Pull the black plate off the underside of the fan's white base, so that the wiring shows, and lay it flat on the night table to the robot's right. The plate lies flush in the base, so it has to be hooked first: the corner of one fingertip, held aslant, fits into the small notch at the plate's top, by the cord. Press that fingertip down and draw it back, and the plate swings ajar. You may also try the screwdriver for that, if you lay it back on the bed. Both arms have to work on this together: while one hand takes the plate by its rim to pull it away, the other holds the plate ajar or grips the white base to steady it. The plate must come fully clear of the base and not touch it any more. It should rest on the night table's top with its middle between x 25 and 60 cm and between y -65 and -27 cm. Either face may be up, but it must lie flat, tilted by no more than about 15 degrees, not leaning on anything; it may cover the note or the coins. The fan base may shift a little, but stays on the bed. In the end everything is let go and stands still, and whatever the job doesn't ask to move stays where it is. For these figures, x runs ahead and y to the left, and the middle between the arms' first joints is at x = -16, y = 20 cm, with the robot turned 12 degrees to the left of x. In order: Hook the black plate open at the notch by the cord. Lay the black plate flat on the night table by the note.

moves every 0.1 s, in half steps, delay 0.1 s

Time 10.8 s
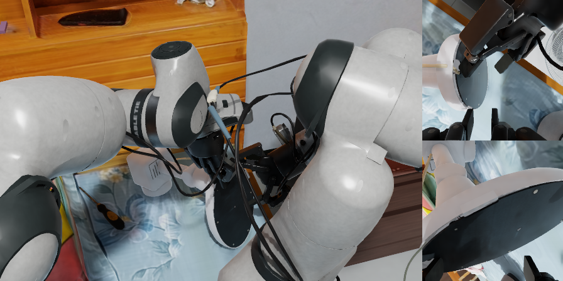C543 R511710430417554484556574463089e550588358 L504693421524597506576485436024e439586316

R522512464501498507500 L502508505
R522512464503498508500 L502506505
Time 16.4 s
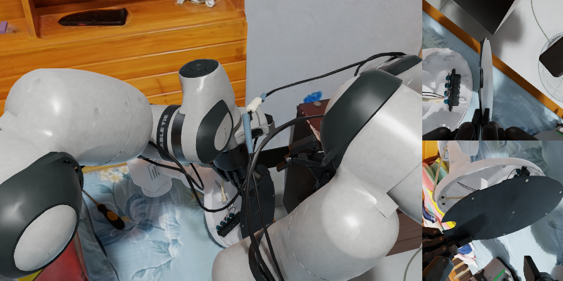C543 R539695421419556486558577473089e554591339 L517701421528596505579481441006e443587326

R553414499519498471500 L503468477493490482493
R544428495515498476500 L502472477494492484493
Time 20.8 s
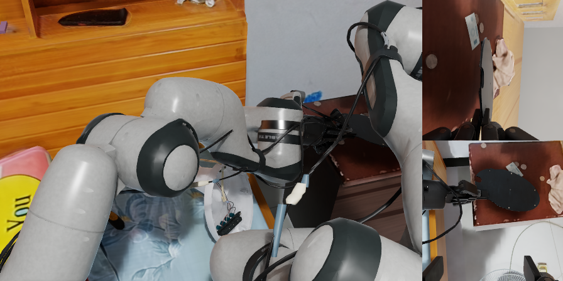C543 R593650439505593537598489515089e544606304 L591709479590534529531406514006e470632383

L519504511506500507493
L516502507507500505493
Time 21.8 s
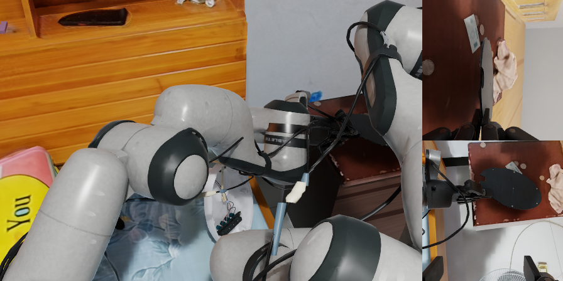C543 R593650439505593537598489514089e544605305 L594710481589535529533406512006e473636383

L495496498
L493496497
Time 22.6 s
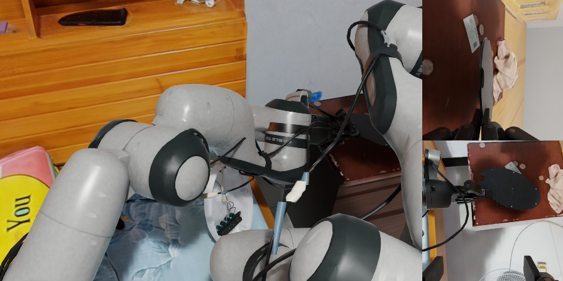C543 R593650439505593537598489514089e544605305 L594710481588536529535407511006e473635382

hold
hold
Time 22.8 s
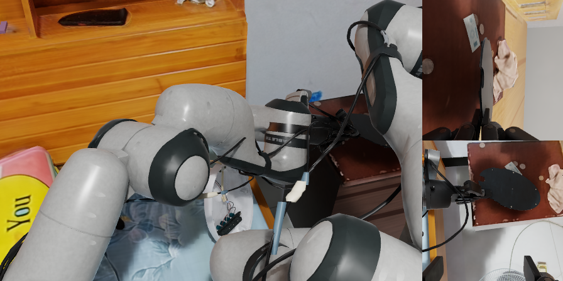C543 R593650439505593537598489514089e544605305 L594710481588537529535407511006e473635382

hold
hold
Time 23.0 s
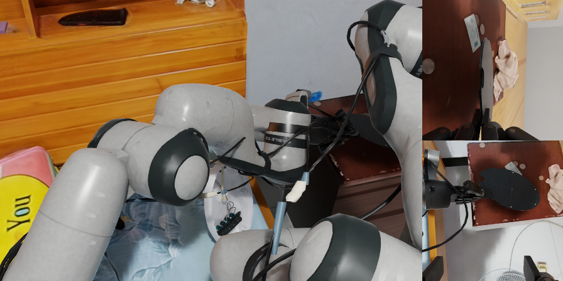C543 R593650439505593537598489514089e544605305 L594710481588537529535407511006e473635382

hold
hold
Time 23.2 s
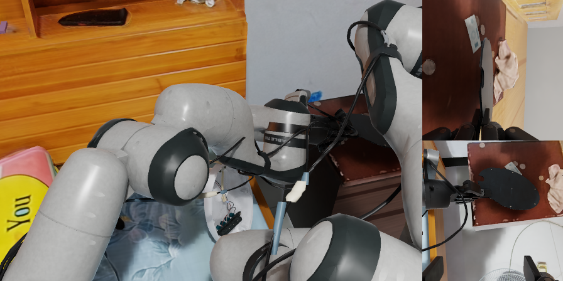C543 R593650439505593537598489514089e544605305 L593710481588537529535407511006e473635382

L503498497
L503498497
L503510499
L503522499
L503524499
L504524502
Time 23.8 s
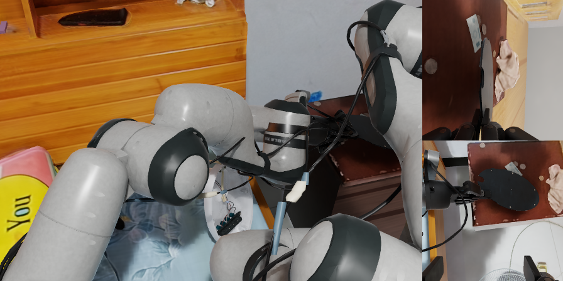C543 R593650439505593537598489514089e544605305 L593711480588537529535407512006e473635382

L505520504502500496514
L505516504502500496514
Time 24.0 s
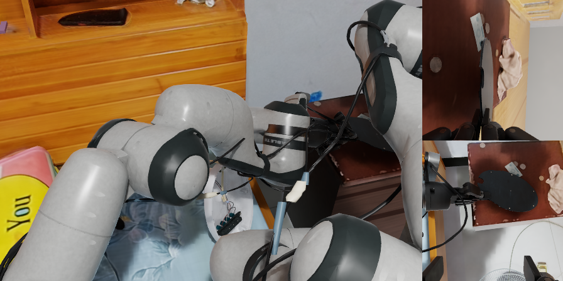C543 R593650439505593537598489514089e544605305 L593712480588538529536407512006e473635382

L506514507504500495531
L508514508504500495522
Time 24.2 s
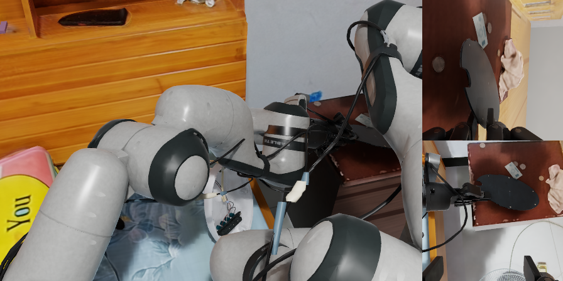C543 R593650439505593537598489514089e544605305 L593713480588538529536408513019e473636382

L512516507504500495531
L516518509504500495521
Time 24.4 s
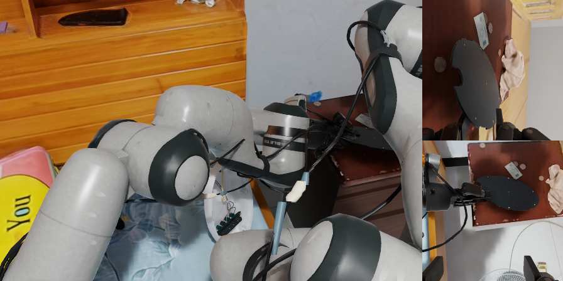C543 R593650439505593537598489514089e544605305 L593714480588538529536408513036e473636382

L521518512504500495534
L524516515504500495528
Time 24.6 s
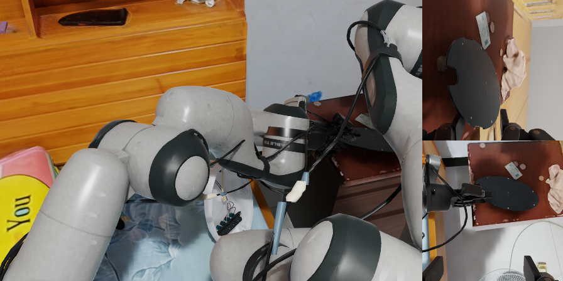C543 R593650439505593537598489514089e544605305 L593715479588538528536408513048e473636382

L531510518504498495535
L537506521504500495526
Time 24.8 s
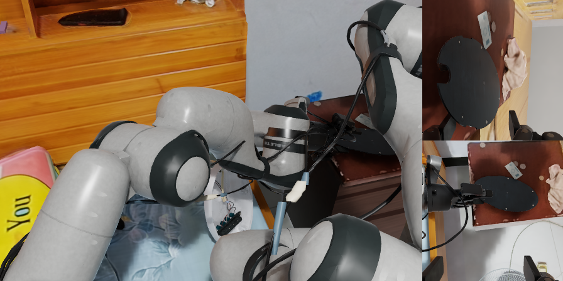C543 R593650439505593537598489514089e544605305 L593715480588538528536408513068e474637383

L522506514502500501516
L505510509499498506507
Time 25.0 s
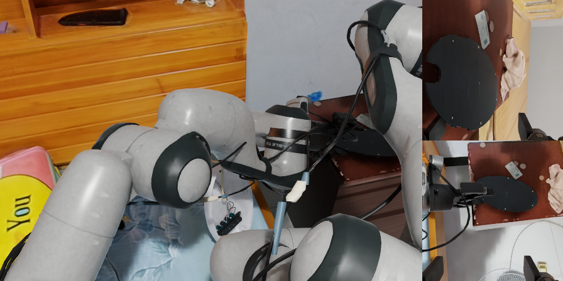C543 R593650439505593537598489514089e544605305 L594715480588538528535407512085e474638383

L483512503497498512500
L465512500497498516500
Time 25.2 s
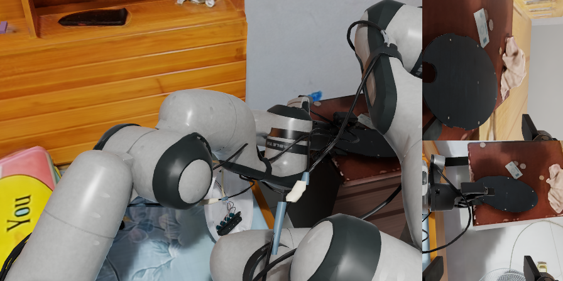C543 R593650439505593537598489514089e544605305 L595715480588538527536408513089e474638383

L457498494496496518500
L453484488497496516500
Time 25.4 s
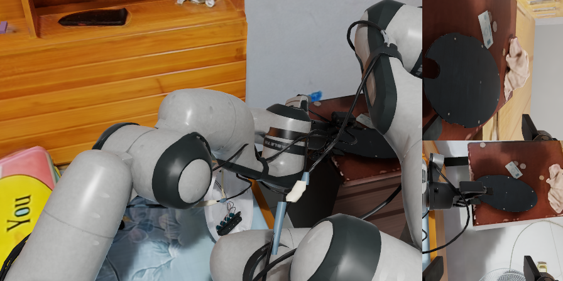C543 R593650439505593537598489514089e544605305 L593716480588540527538408513089e474638383

L457452483497496516500
L460428482497498516500
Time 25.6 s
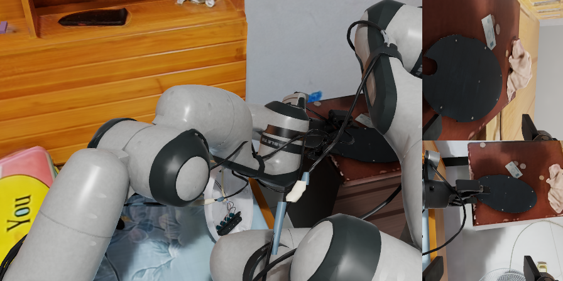C543 R593650439505593537598489514089e544605305 L591715480586543527541410514089e473635382

L465410485496498514500
L473400488496498514500
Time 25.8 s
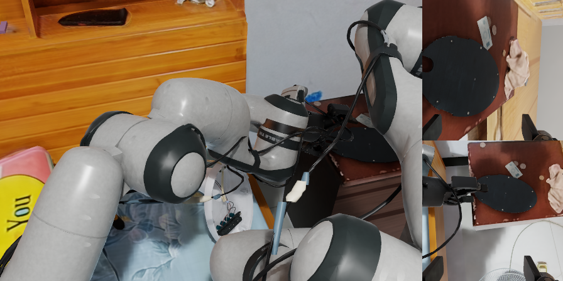C543 R593650439505593537598489514089e544605305 L588708479585546527544411514089e472629379

L481412487497498512500
L489428486498498510500
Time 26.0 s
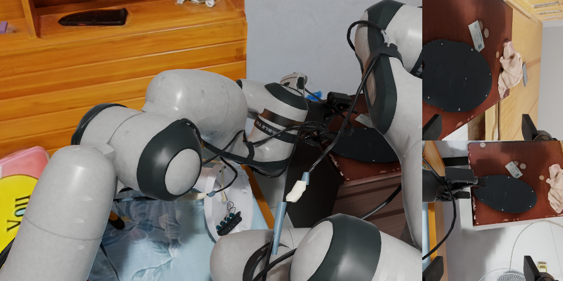C543 R593650439505593537598489514089e544605305 L586702479584548527545412515089e471625377

L496460485498500505500
L499488487
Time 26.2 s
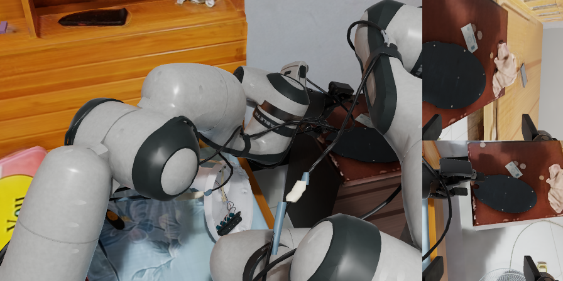C543 R593650439505593537598489514089e544605305 L585693479582550528547413515089e470620374

L500506491
L502512495
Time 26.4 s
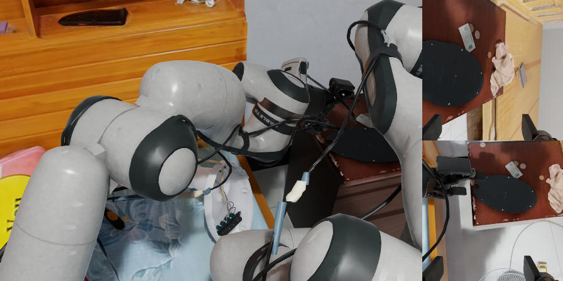C543 R593650439505593537598489514089e544605305 L585691479582550528548413516089e469618373

L504508495
L506504496
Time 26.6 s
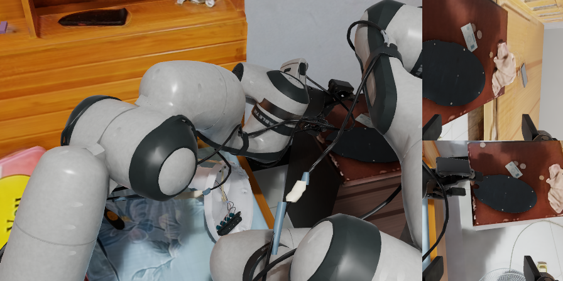C543 R593650439505593537598489514089e544605305 L584692478582551528548414516089e469618373

L506502496
L505502498
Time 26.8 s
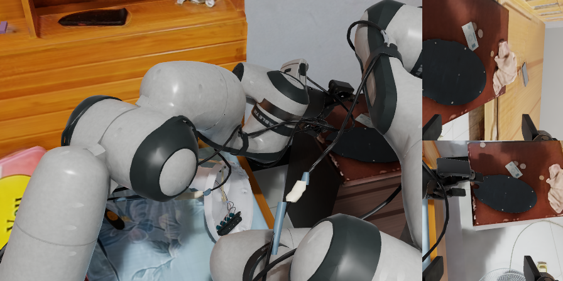C543 R593650439505593537598489514089e544605305 L584693478582551527549414516089e470618373

hold
hold
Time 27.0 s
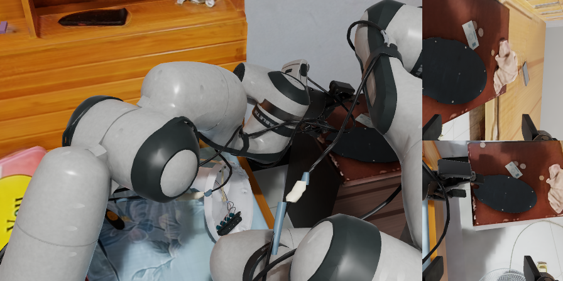C543 R593650439505593537598489514089e544605305 L585693477581551527549414516089e470618372

L501498503
L501498503
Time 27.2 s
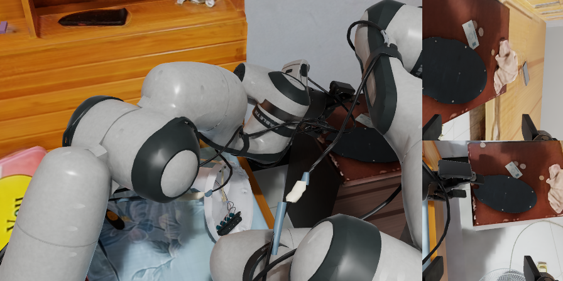C543 R593650439505593537598489514089e544605305 L585693477581551527549414516089e470618372

L501498503
L501498503
L503498503
L501498503
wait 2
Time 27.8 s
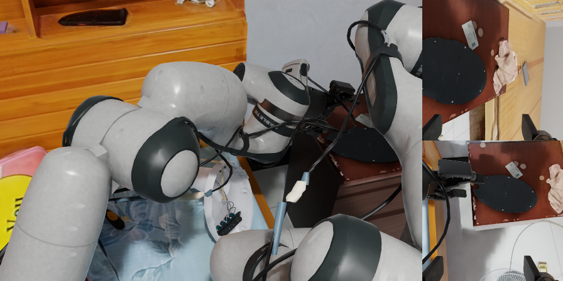C543 R593650439505593537598489514089e544605305 L585693477582551527549414516089e470618372

hold
hold
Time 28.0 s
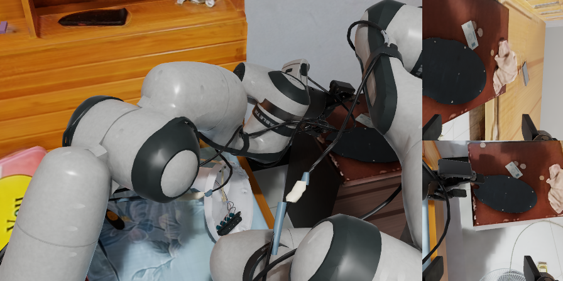C543 R593650439505593537598489514089e544605305 L585692478582551527549414516089e470618372

hold
hold
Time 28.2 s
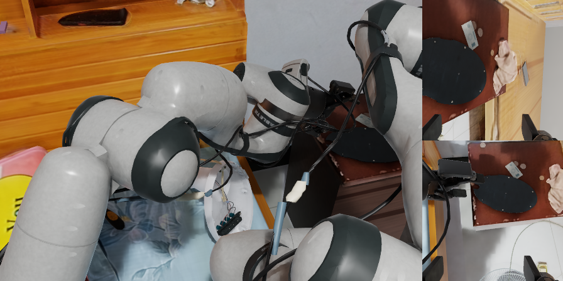C543 R593650439505593537598489514089e544605305 L585692478582551527549414516089e470618372

hold
hold
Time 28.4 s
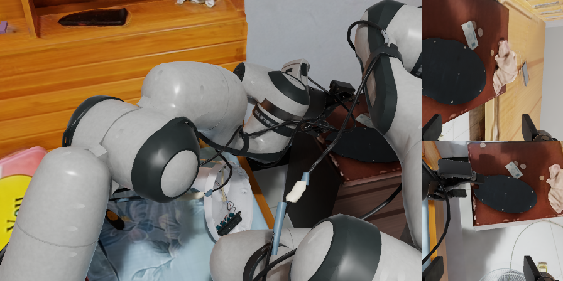C543 R593650439505593537598489514089e544605305 L585692478582551527549414516089e470618372

hold
hold
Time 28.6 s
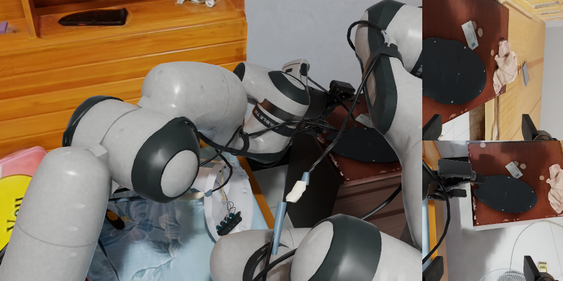C543 R593650439505593537598489514089e544605305 L585692478582551527549414516089e470618372

hold
hold
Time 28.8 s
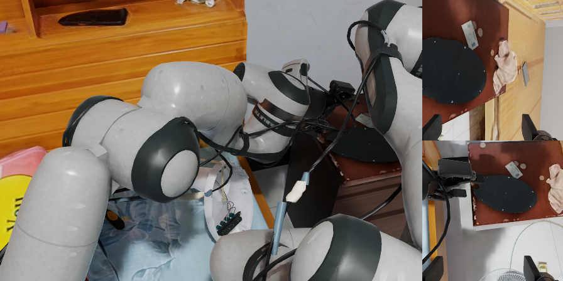C543 R593650439505593537598489514089e544605305 L585692478582551527549414516089e470618372

hold
hold
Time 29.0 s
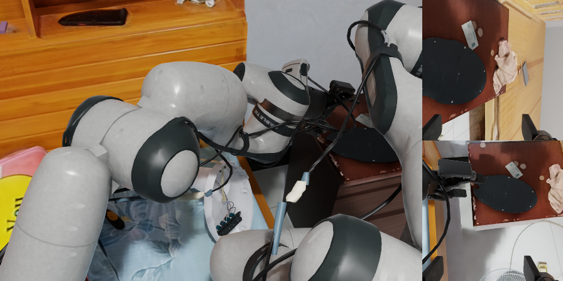C543 R593650439505593537598489514089e544605305 L585692478582551527549414516089e470618372

done
